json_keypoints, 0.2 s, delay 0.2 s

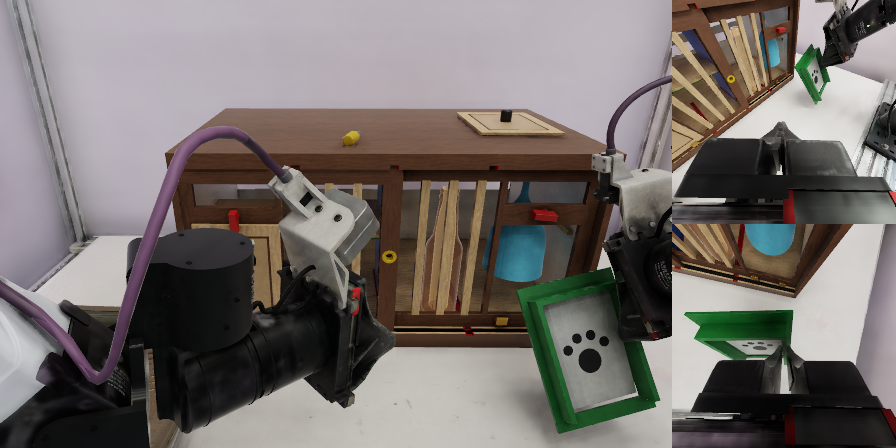R 264 -298 133, 73 3 -68, 19 -97 16, 6. L 200 -29 165, 66 -75 -9, -75 -66 -1, 0. Camera -145 6 425, 92 2 -40, 2 -100 0
{"right": {"points": [176.4, -301.0, 214.8, 261.8, -285.2, 131.0, 266.7, -310.3, 135.3]}, "left": {"points": [120.9, 60.8, 175.1, 192.6, -35.3, 164.6, 207.6, -22.1, 164.9]}}

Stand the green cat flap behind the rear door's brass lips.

{"right": {"points": [182.1, -299.9, 211.9, 292.4, -287.5, 165.0, 292.9, -307.5, 165.2]}, "left": {"points": [120.9, 60.9, 175.1, 192.6, -35.3, 164.5, 207.6, -22.0, 164.7]}}
